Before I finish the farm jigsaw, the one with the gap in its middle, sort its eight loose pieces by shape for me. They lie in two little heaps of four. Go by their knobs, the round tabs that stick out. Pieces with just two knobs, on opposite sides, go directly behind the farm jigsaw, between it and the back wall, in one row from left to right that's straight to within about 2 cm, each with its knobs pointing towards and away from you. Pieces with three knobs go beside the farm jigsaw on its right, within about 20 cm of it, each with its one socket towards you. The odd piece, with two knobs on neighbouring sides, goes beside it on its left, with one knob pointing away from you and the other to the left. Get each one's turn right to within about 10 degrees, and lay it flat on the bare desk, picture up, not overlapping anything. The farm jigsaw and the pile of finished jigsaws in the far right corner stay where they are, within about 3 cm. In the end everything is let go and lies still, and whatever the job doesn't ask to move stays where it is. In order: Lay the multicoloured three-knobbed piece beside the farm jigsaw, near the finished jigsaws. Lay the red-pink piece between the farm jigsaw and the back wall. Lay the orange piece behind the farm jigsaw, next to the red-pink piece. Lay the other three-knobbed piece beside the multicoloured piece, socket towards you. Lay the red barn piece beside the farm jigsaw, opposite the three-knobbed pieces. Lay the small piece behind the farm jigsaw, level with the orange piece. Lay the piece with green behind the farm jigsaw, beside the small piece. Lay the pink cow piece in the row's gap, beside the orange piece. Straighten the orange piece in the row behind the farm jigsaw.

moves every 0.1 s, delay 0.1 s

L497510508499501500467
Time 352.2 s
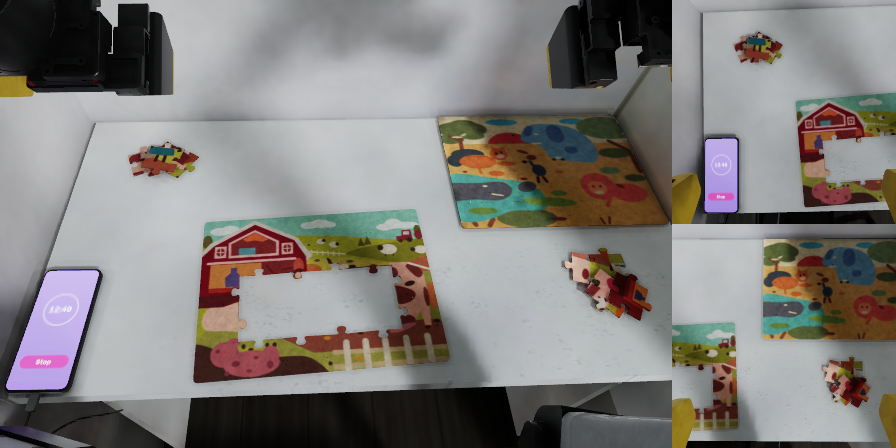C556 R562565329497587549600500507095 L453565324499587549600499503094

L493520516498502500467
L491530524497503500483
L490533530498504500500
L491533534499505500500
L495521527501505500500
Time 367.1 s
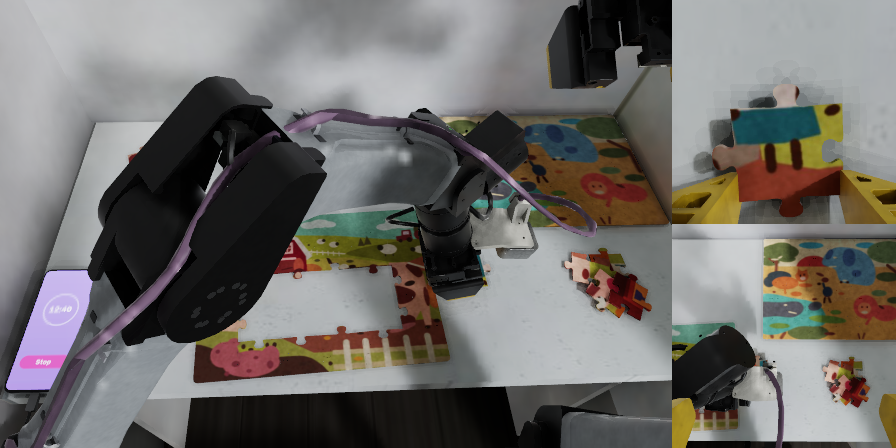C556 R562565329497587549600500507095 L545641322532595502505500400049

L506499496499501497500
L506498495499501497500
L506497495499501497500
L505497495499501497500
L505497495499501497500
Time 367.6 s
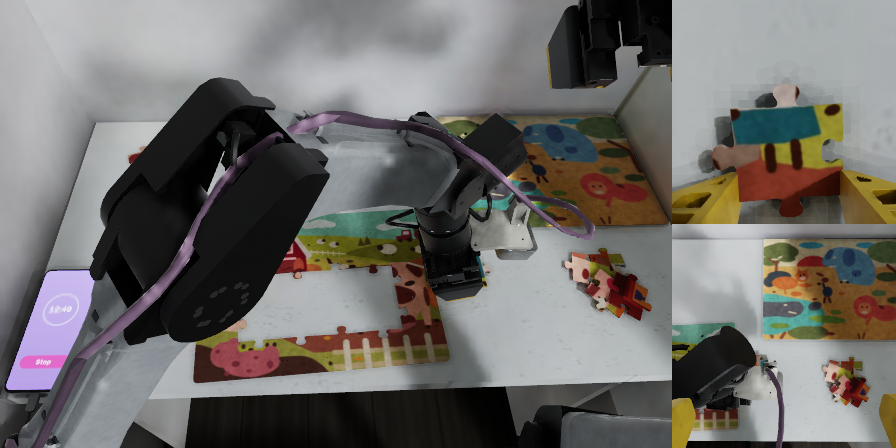C556 R562565329497587549600500507095 L545642323532595502505500400049

L505496495499501497500
L505496495499501497500
L505496495
L505496495
L505496495
L505496495
L505496495
L504496495
L503496497
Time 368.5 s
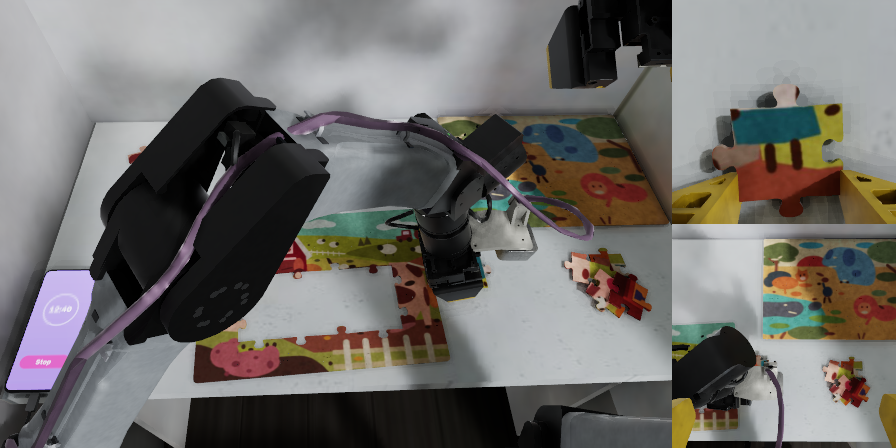C556 R562565329497587549600500507095 L546642322533594502505500400049

L502496498
L502496497
L502496497
L502496497
L501496498
L502496498
L501496498
L501496498
L501496498
L501496498
L501496498499500499514
L501496499500500499513
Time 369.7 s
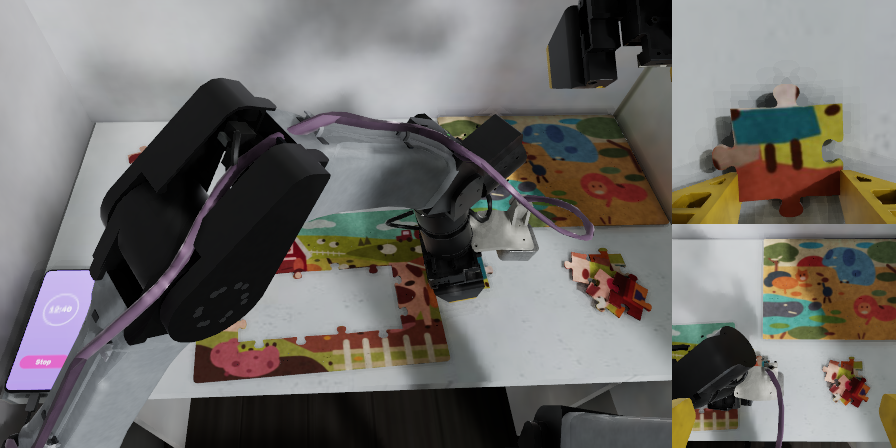C556 R562565329497587549600500507095 L546642322534594501505499400051

L500497499500500500508
L500497500
L500497500
L500497500
L500483500
L500470500
L493449503500497500500
L488430508502494499500
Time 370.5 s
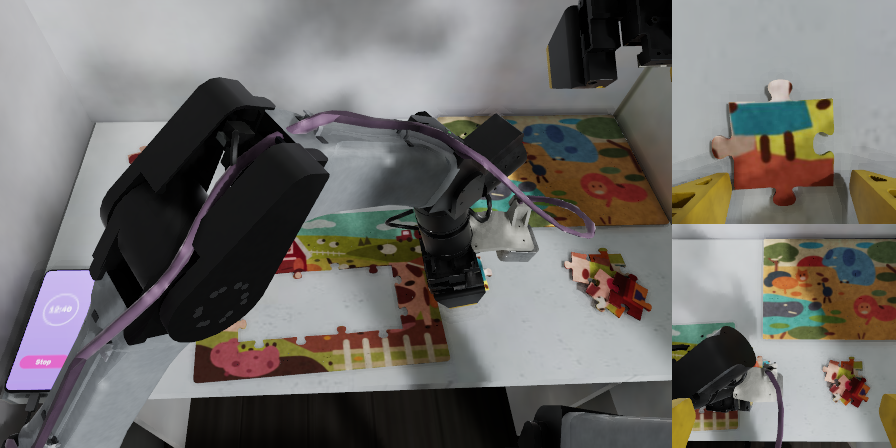C556 R562565329497587549600500507095 L545641321532595499504497400061

L476434514503491498500
L466446519503489498500
L456465523502487499500
L463484516500490501500
L464493513500491502500
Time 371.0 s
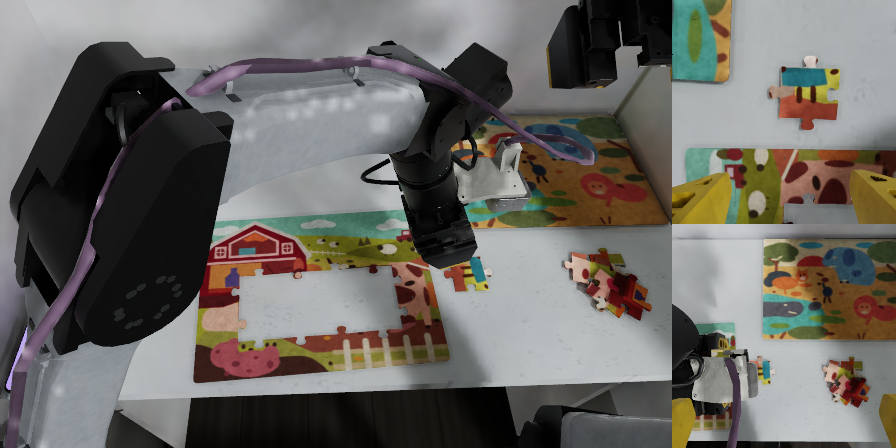C556 R562565329497587549600500507095 L534623328534594504516498401061

L465492514501491501500
L460488517502490500500
L470483518504492498500
L469481521505492497500
L469484520505492498500
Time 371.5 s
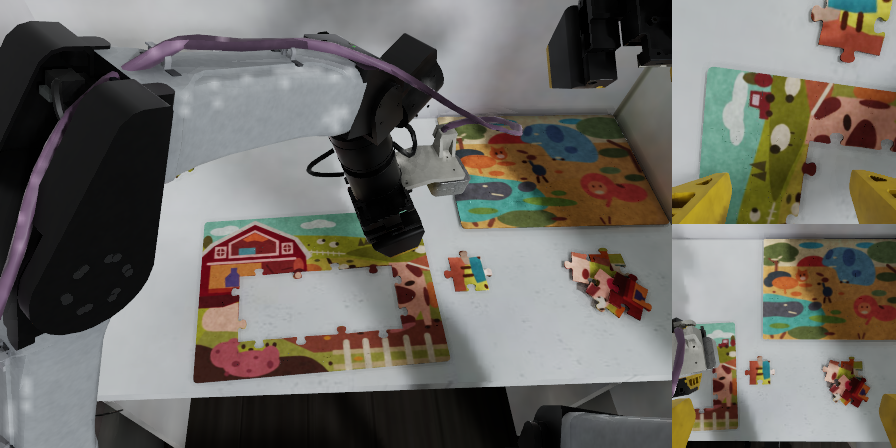C556 R562565329497587549600500507095 L521625332531595505527496404061

L463486521504491498500
L471486518504493498500
L469486519505493498500
L469486519505494498500
L463486520505493498500
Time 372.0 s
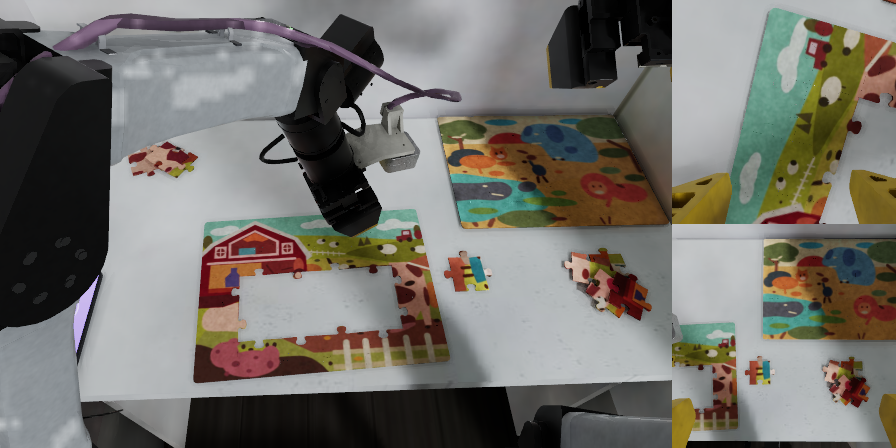C556 R562565329497587549600500507095 L509624337530595508537496407061

L471485518505494498500
L470486518504494499500
L469486518504494499500
L463487519504493499500
L468487515504494499500
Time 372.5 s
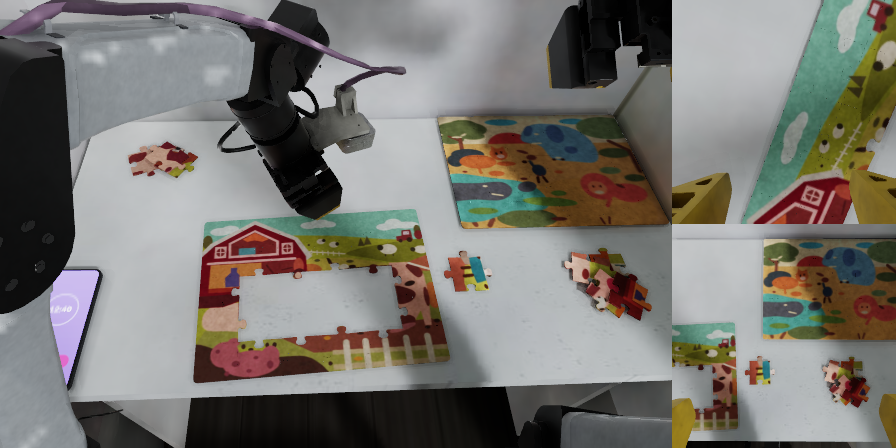C556 R562565329497587549600500507095 L494624345529595512547497412061

L468487514503494499500
L468487515503494499500
L463487517503493499500
L469487514503494499500
L468487515503494500500
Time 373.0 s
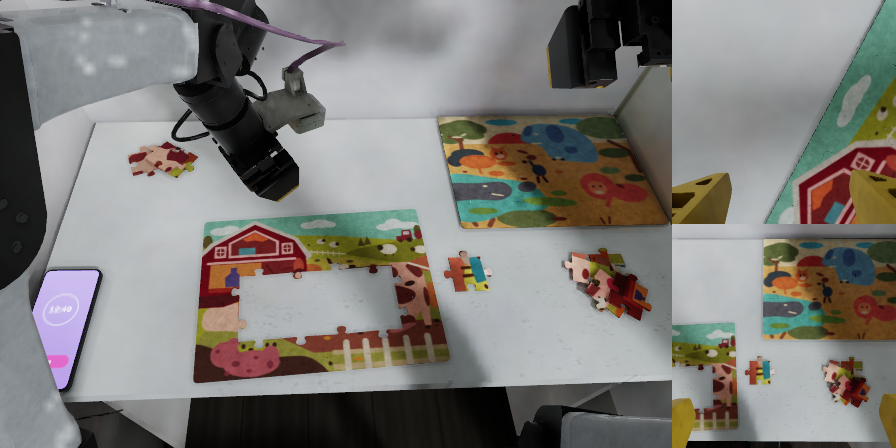C556 R562565329497587549600500507095 L481624350528595516556497417061

L468487515503494500500
L463486518503493500500
L469486517503495500500
L468488519503494500500
L468491518502494500500
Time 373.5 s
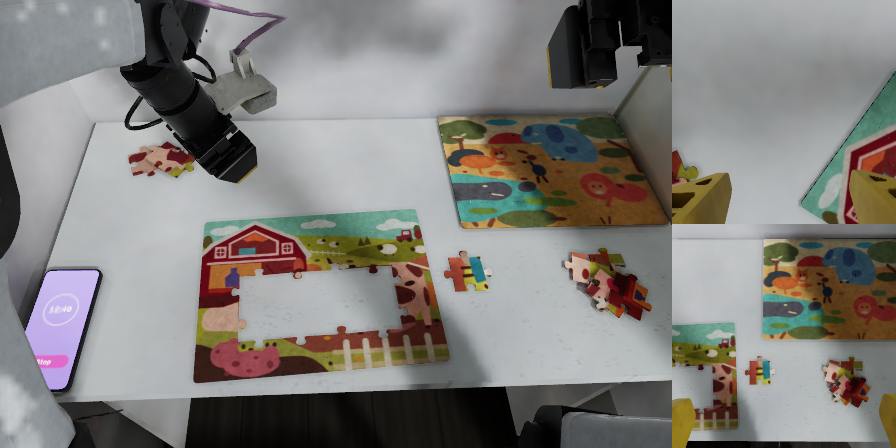C556 R562565329497587549600500507095 L468622356526595520565498424061

L463495519500493500500
L469497515500494500500
L467498515499494500500
L467497515499494500500
L462496520500493500500
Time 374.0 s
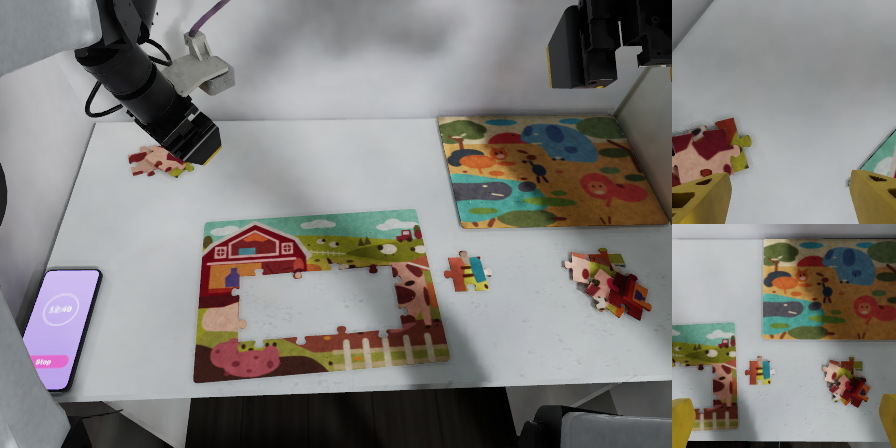C556 R562565329497587549600500507095 L455620362524594523572499431061

L468497515500494500500
L470503512500495500500
L474506511499496500500
L475508513500496500500
L476508513500496500500
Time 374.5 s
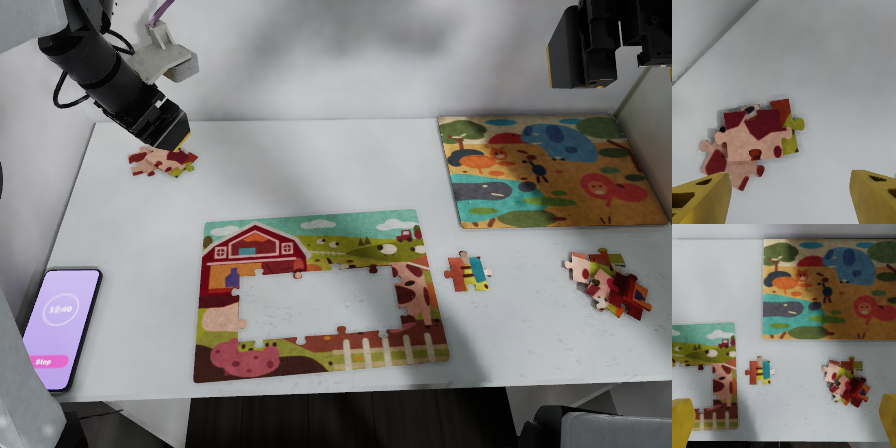C556 R562565329497587549600500507095 L442622368522594525578498438061

L482503509
L490504509
L495505508
L496508508
L495510507
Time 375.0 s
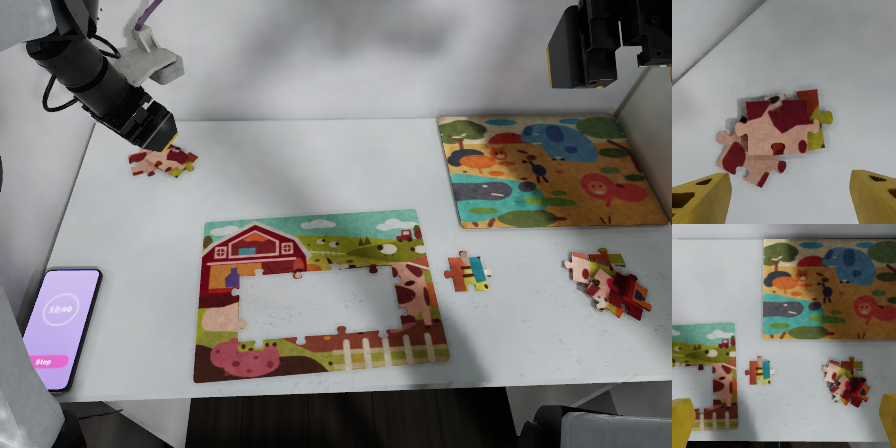C556 R562565329497587549600500507095 L438625369521595525580498440061

L495511505
L496513503
L496514502
L497513502
L497510503
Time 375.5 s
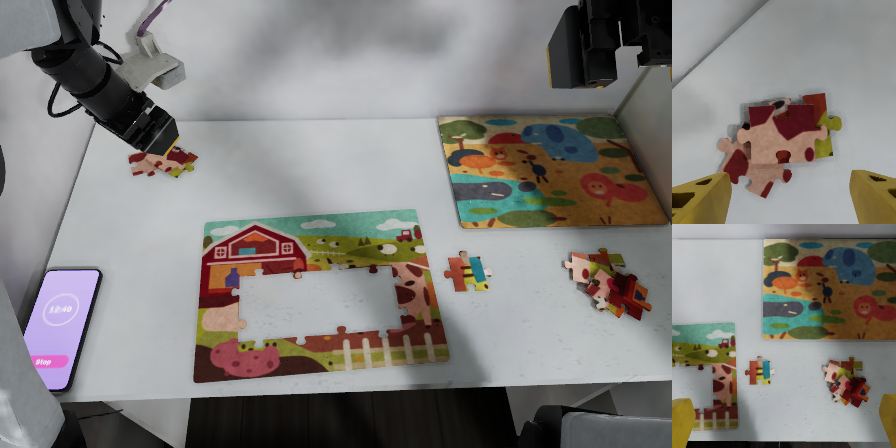C556 R562565329497587549600500507095 L438628370521594526580499440061

L497507503
L497505502
L497505502
L497505501
L497505501
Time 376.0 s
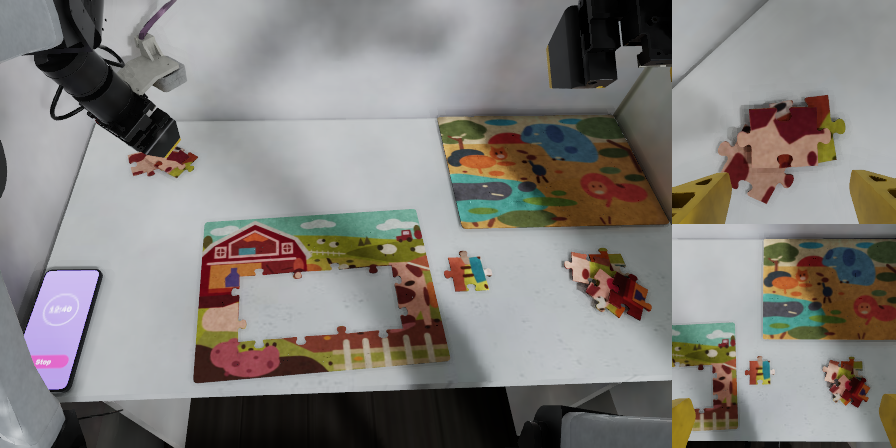C556 R562565329497587549600500507095 L437629370521594526580499440061

L497505501
L497505501
L497505501
L497505501
L497504501
L498502501
hold
L500498501
L500498501
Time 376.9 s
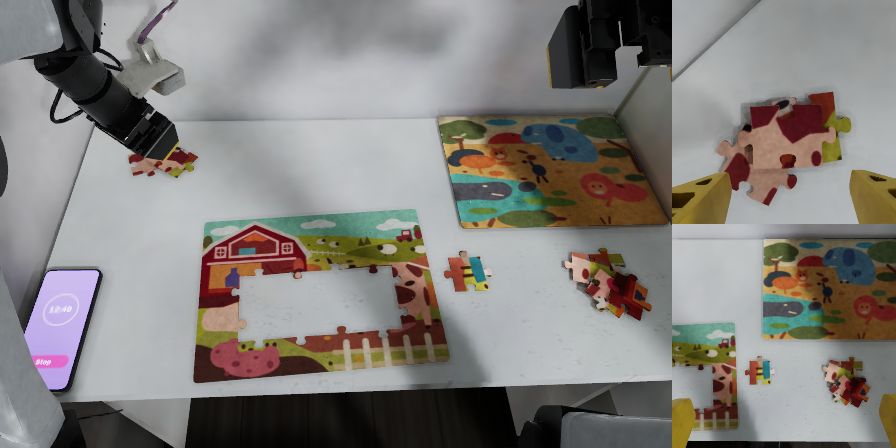C556 R562565329497587549600500507095 L437630371521594525580499440061

L500498501
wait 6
L500505501
L499512501
L499519500
L499524498499499500500
L500521498
L500516499
L500512500
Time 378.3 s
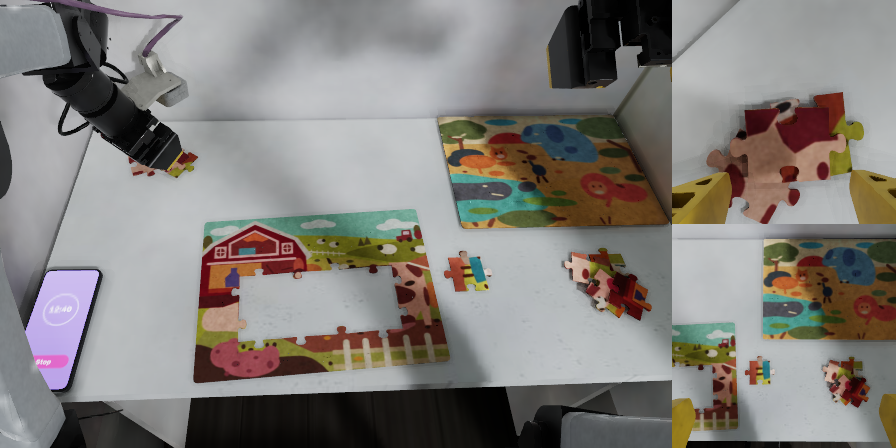C556 R562565329497587549600500507095 L437636371521594525580498440061

L500512500
L500513499
L500514498
L500513497
L500511497
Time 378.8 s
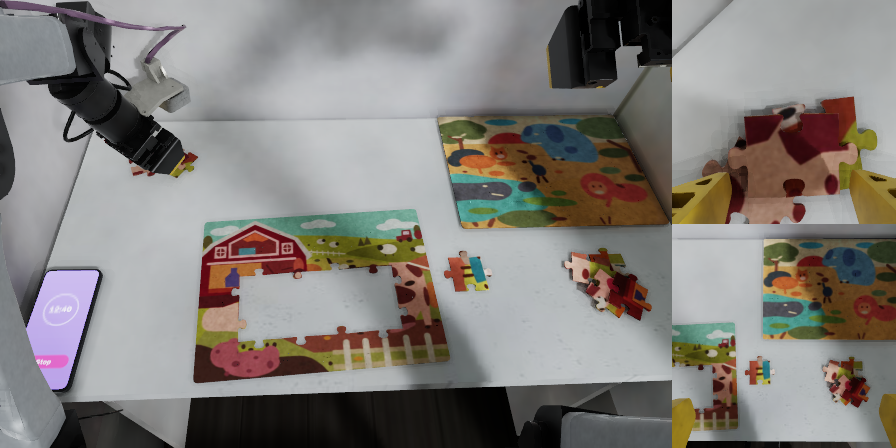C556 R562565329497587549600500507095 L436639371521594526580499440061

L500509497
L500507498
L500506497
L500506497
L500506497
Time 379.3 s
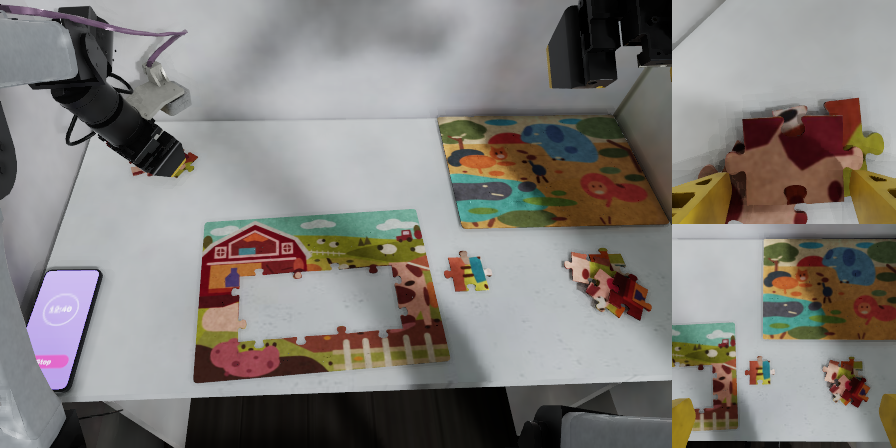C556 R562565329497587549600500507095 L436640371521594527580499440061

L500506496
L500505496
L500505496
L500505496
L500505496
L500505496
L500505497
L500503498
L500502499
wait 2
L500501499500499500495
L500500499500499500495
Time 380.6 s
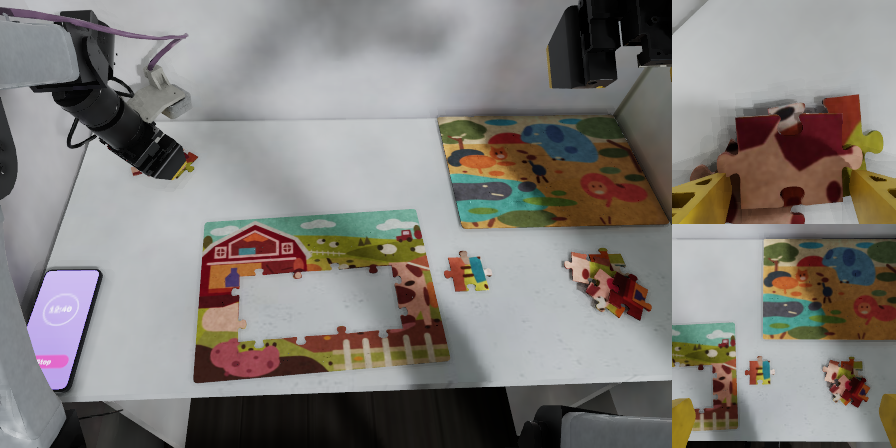C556 R562565329497587549600500507095 L437641371521594526580499440060

L500500499500499500491
L500500498499499500491
L499500498499499501491
L499500498499499501491
L499500498499500501492
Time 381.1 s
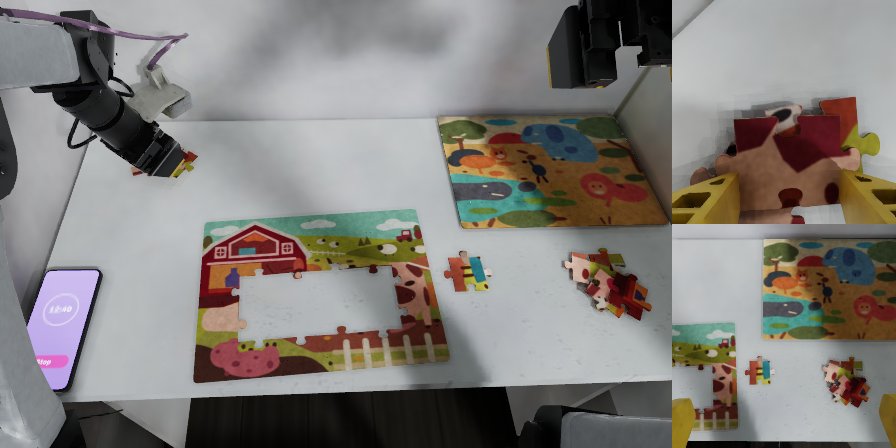C556 R562565329497587549600500507095 L437641371521594527580499440049

L499500498499500501495
L499500498499500501495
L499500498499500501506
L499500498
L499500498
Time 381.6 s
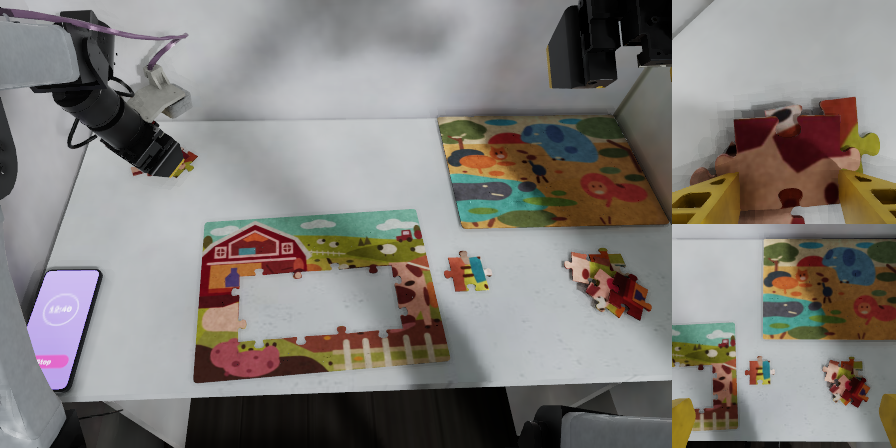C556 R562565329497587549600500507095 L437641371521594527580499440049

L499500498
L499500498
L499500498
L499487498
L499473498
L502457498500504501500
L505443500502510500500
L514440499505518500500
L522443495506524499500
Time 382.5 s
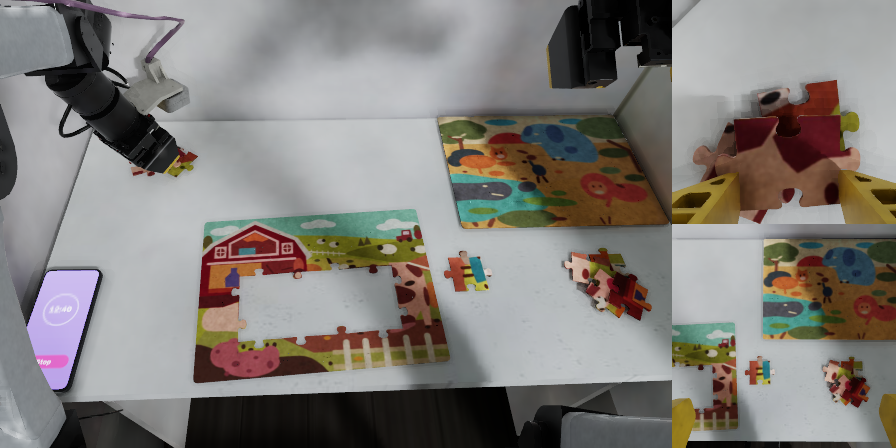C556 R562565329497587549600500507095 L436635369521596520578496437049

L532456487505528498500
L539466485504530497500
L543475483504531496500
L543478484505531496500
L540485485506531496500
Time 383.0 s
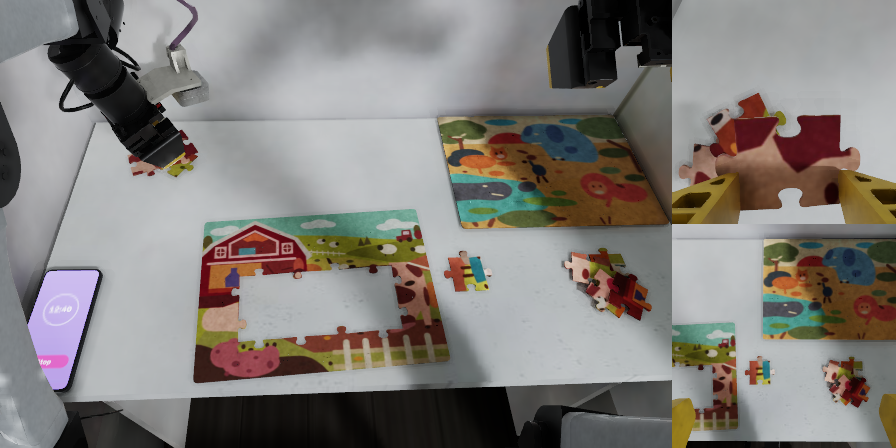C556 R562565329497587549600500507095 L447627363527596511552496415049

L538493484505531496500
L532504487505531496500
L525511491504530495500
L517508496504522495500
L513513499503517495500
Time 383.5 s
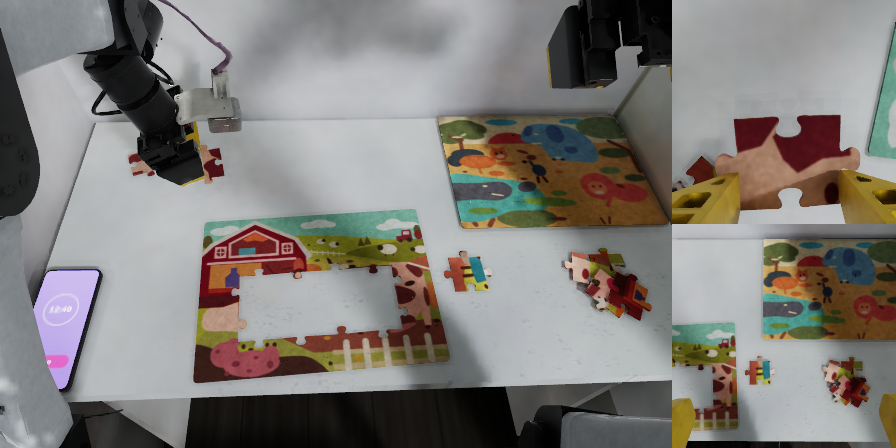C556 R562565329497587549600500507095 L456629358530595504523497403049

L510517500502513496500
L509519501502511496500
L509516501502508495500
L509512502502506495500
L509509503503504495500
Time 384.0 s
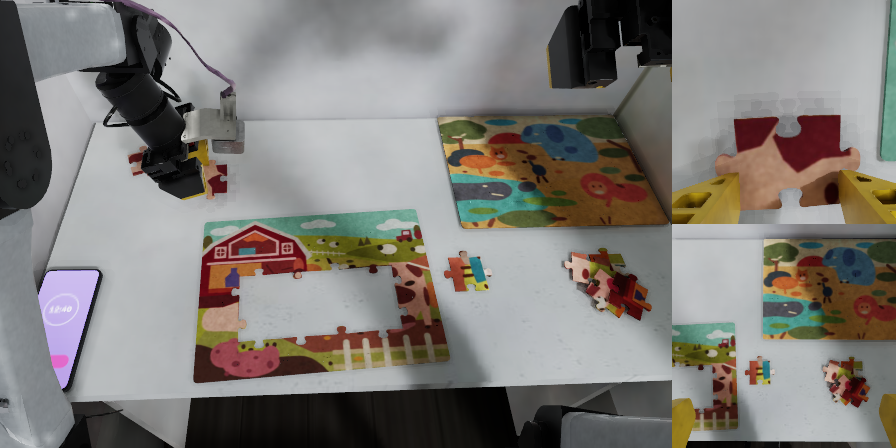C556 R562565329497587549600500507095 L456636357530595500510497401049

L509508504503503495500
L509508503502502496500
L509507503502502496500
L508507503501502496500
L508506502501502496500
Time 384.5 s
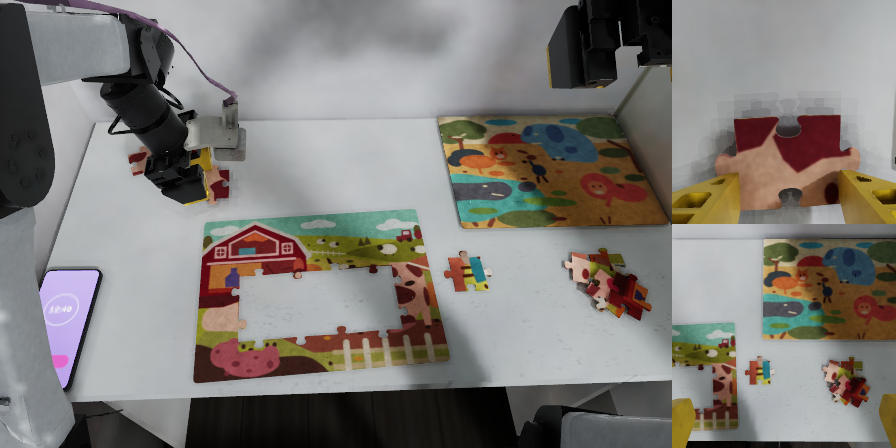C556 R562565329497587549600500507095 L456640357531595501509498400049

L508505502501502496500
L508503502501502496500
L508501501501502496500
L508501501501502496500
L508500501501501496500
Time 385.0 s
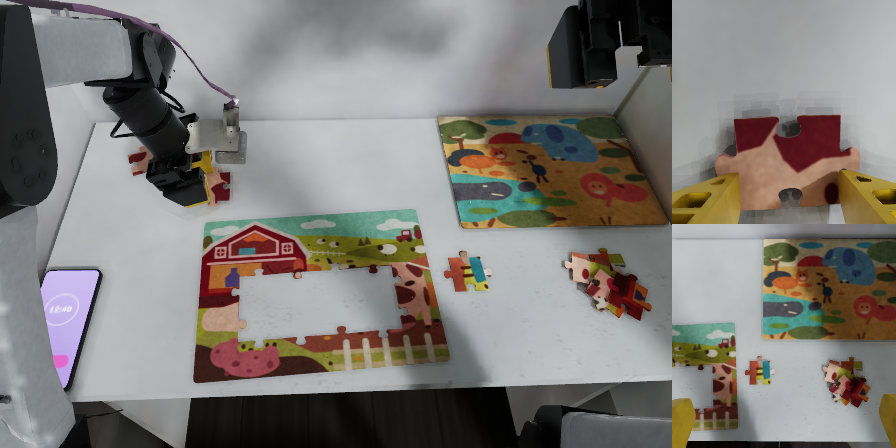C556 R562565329497587549600500506095 L456641357531595501508498400049

L508500501501501496500
L508500500501501496500
L508500501501501496500
L508499501501501496500
L508498502501501496500
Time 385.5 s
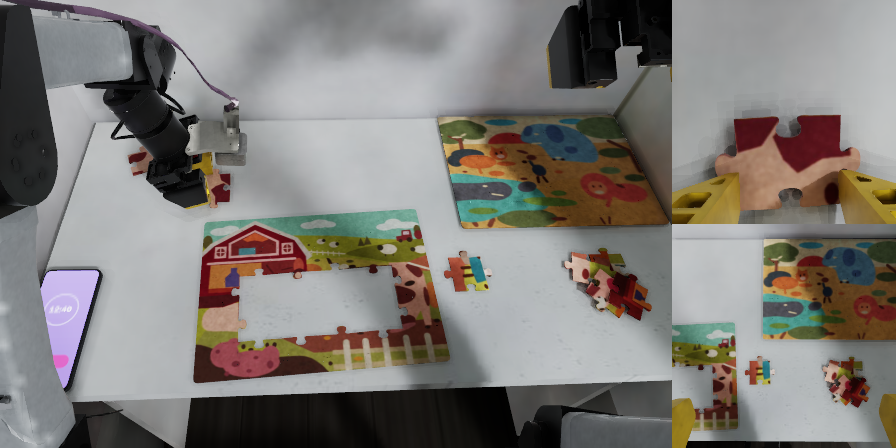C556 R562565329497587549600500506095 L456641357531595501508498400049

L508498501501501496500
L508498501501501496500
L508498501501501496500
L508498501501501496500
L508498501501501496514
L508498501501501496513
L506499501501501497508
L504499501
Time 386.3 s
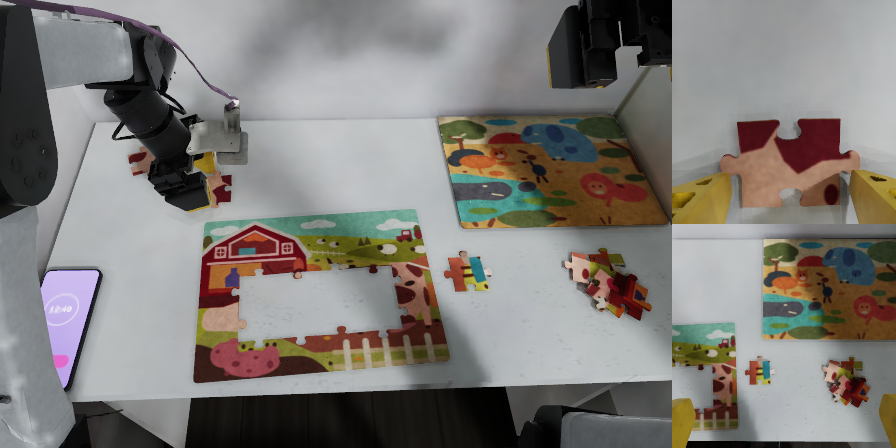C556 R562565329497587549600500506095 L458641357533594501508498400061

L503499501
L502499500
L502487500
L502474500
L501461501500497499500
L500448505502493498500
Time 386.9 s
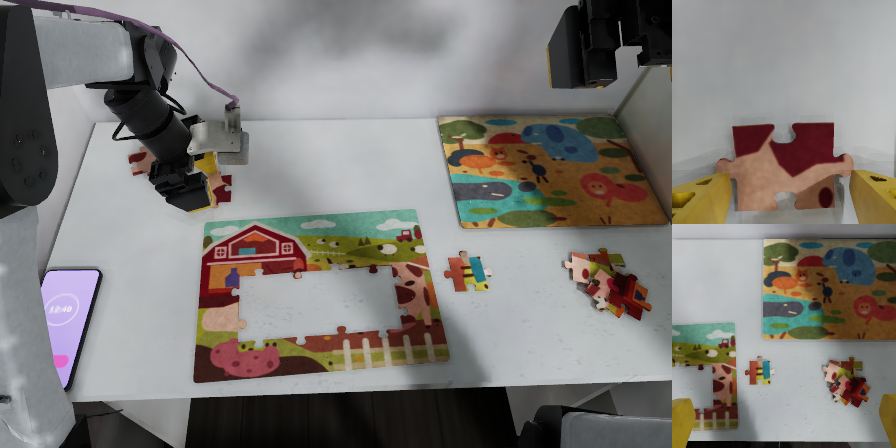C556 R562565329497587549600500506095 L458640357533594500508497400061

L498448507503485498500
L496451508503479497500
L494459510503475497500
L490465513503472497500
L486470517504471497500
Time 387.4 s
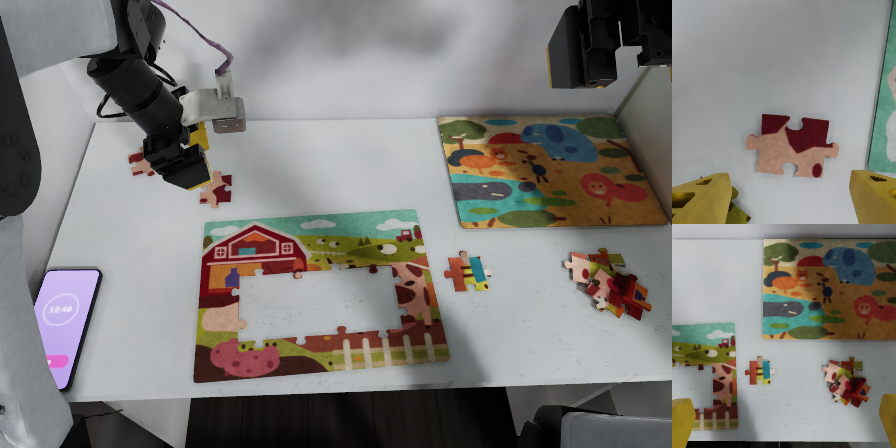C556 R562565329497587549600500506095 L458629359535594506525497403061

L484472520505470498500
L482476522506470498500
L481479522506470498500
L480482523506470499500
L478483523506469500500
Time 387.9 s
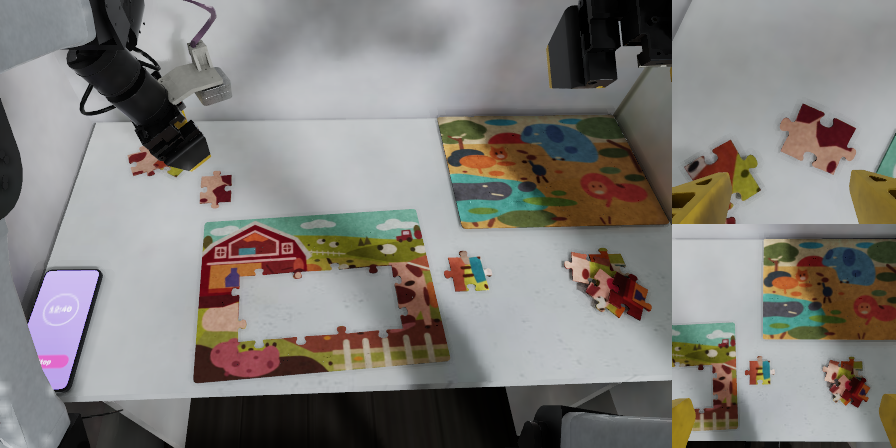C556 R562565329497587549600500506095 L454625364534593517555495417061

L478485525507469501500
L477486525508469501500
L476489525508472502500
L476491525508475502500
L479490522508481502500
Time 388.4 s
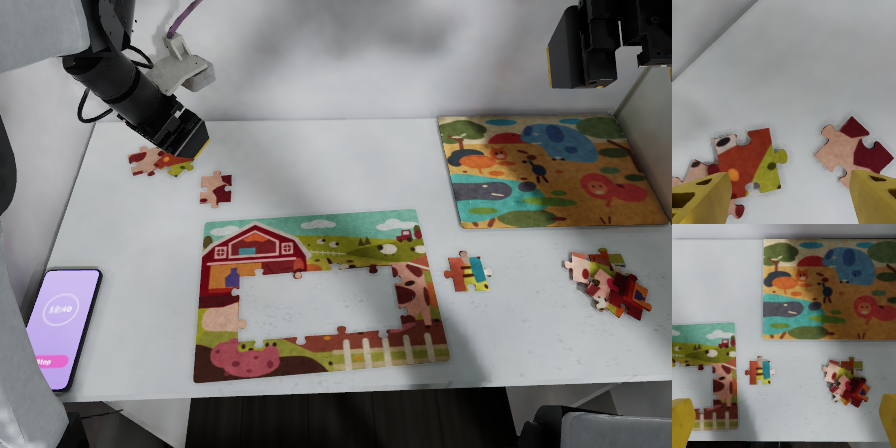C556 R562565329497587549600500506095 L448627370526592529580495441061

L483495518507487502500
L487500513506491502500
L489503510505494503500
L490504510504495503500
L490502510504496503500
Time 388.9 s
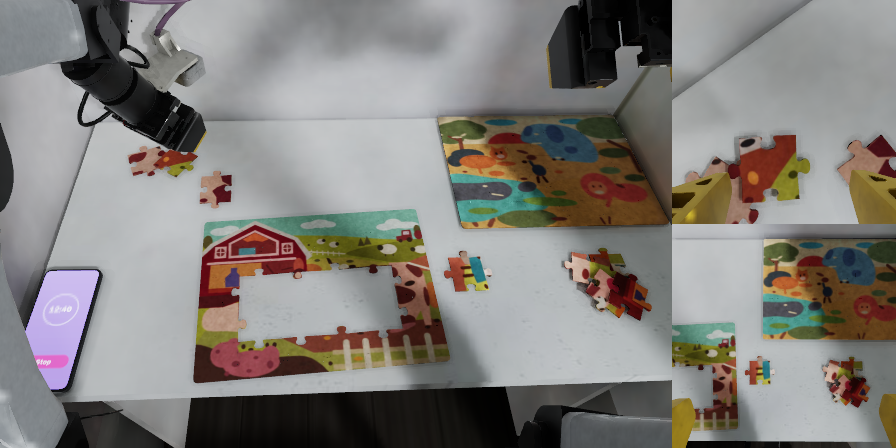C556 R562565329497587549600500506095 L446628372524591533585497447061

L491503510504496503500
L491507508503497503500
L491508507503497502500
L491505507503497502500
L491502507503497502500
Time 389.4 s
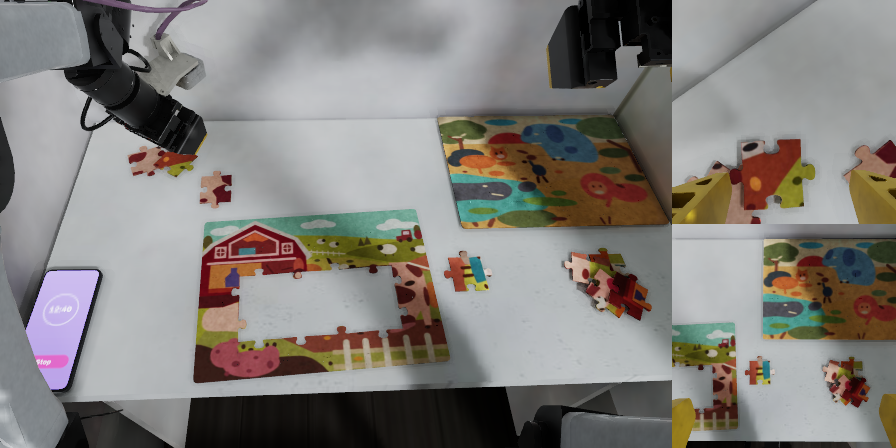C556 R562565329497587549600500506095 L446630373523591534585498448061

L491500508503497502500
L492500508503497502500
L492500507502497502500
L492500507502497502500
L492500507502497502500
L492499507502497502500
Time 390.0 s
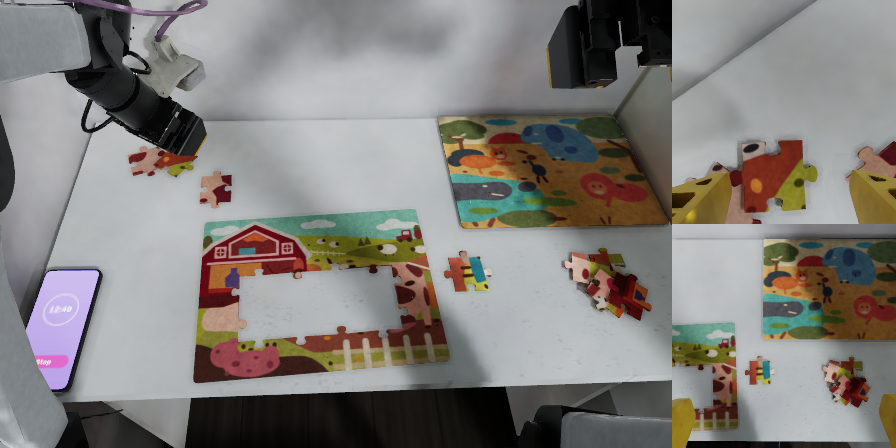C556 R562565329497587549600500506095 L446630373523591535585498448061

L492499507502497502500
L492499507502497502500
L492499507502497502500
L492498507502497502500
L492498507503498502500
L494496507503498502500
L496496506503499502500
L497496505502499502500
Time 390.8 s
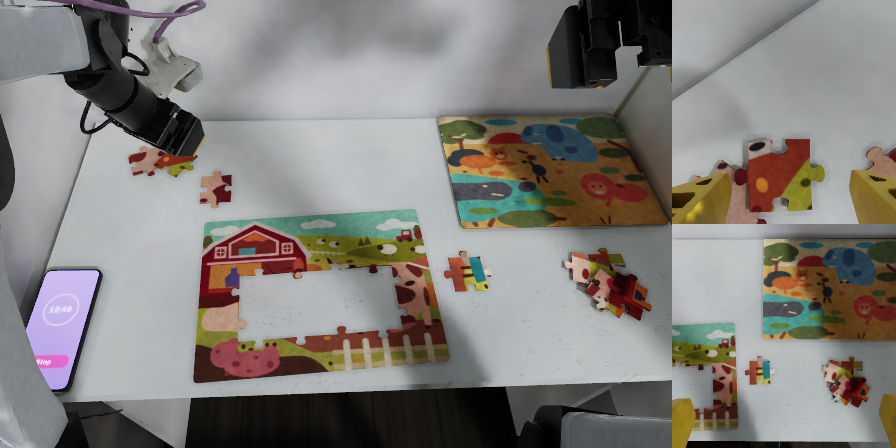C556 R562565329497587549600500506095 L445631374522591535586499449061

L497496505
L498496505
L498496505
L498496505
L498496505
L498496505
L498496505
L499496504
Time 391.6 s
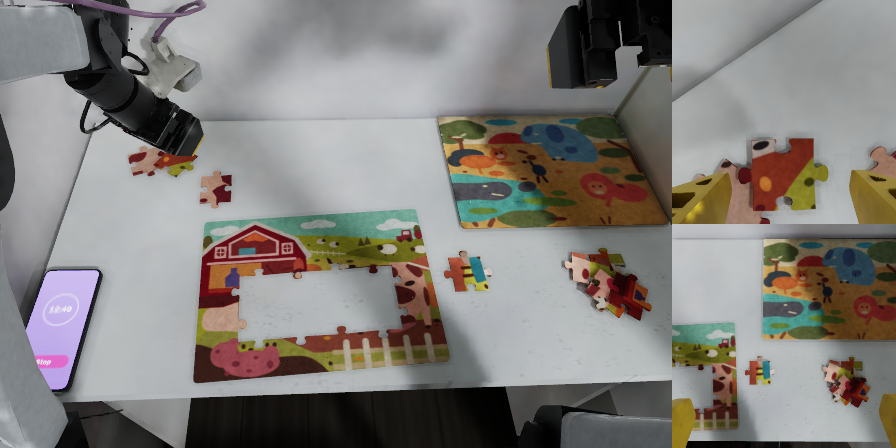C556 R562565329497587549600500506095 L444631374521591536587500450061

L500497503
L500499502
L500499502
L500499502
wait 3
L500506502501500500495
L500514502501499500495
L500521502
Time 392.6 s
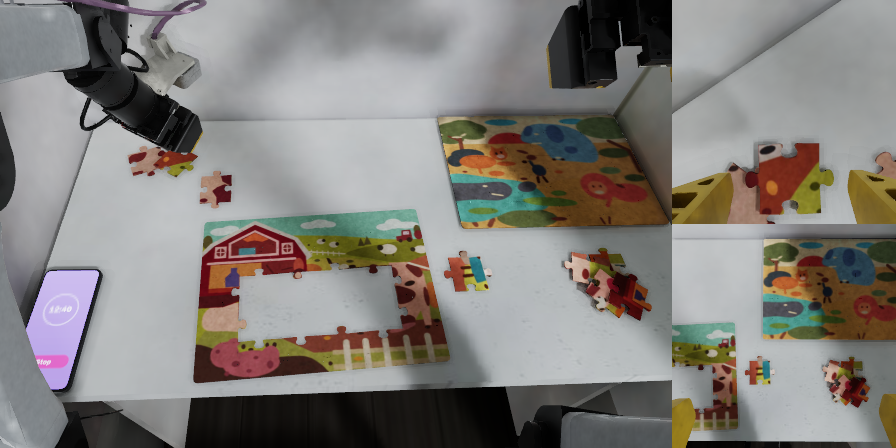C556 R562565329497587549600500506095 L444631376520590538587501450058

L500525499
L501523496
L501519495
L501516495
L501515495
